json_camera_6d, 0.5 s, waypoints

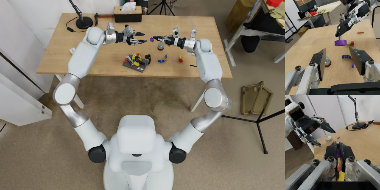R 75 -359 944, -95 -26 18, 30 -61 73, 6. L 13 -354 938, 91 -12 40, 24 94 -25, 42. Camera 877, 1 -48 -88
{"right": {"position": [0.075, -0.359, 0.944], "rotation": [0.077, -0.748, -0.659, 0.303, -0.613, 0.730], "gripper": 0.006}, "left": {"position": [0.013, -0.354, 0.938], "rotation": [0.342, -0.322, -0.882, 0.236, 0.939, -0.251], "gripper": 0.042}}

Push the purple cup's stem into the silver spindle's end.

{"right": {"position": [0.063, -0.369, 0.937], "rotation": [0.101, -0.737, -0.669, 0.270, -0.627, 0.731], "gripper": 0.000}, "left": {"position": [0.013, -0.353, 0.937], "rotation": [0.342, -0.323, -0.882, 0.235, 0.939, -0.252], "gripper": 0.041}}
